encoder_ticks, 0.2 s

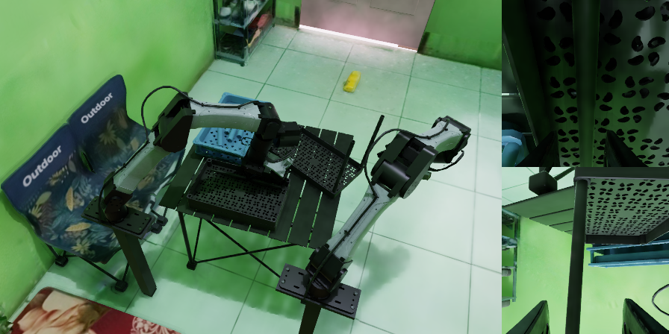R joints -27 133 115 -80 -55 81, 442 -381 140, 30 77 -57, -93 37 1, 44. L joints -54 134 118 -83 -7 32, 264 -15 71, 1 20 -98, -100 -5 -2, 29. Camera -497 -318 1034, 61 25 -75, 37 -93 0
1739,3557,3351,1139,1423,2970,44,1435,3577,3390,1107,1963,2415,29

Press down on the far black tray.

1739,3557,3351,1139,1423,2970,45,1431,3607,3390,1117,1969,2409,30
